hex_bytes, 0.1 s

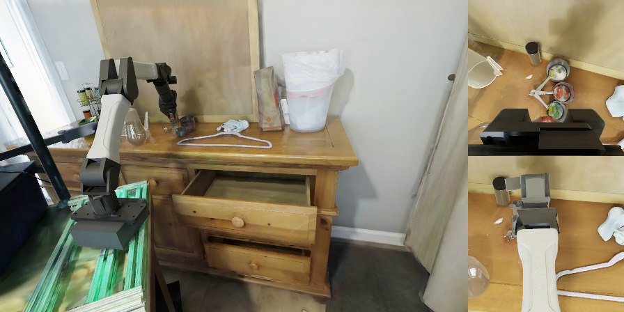R -331 285 1073, -5 78 62, 100 3 5, 21. Camera 385, -4 44 90, 100 10 0

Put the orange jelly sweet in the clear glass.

8047947D381D7F07F6C35
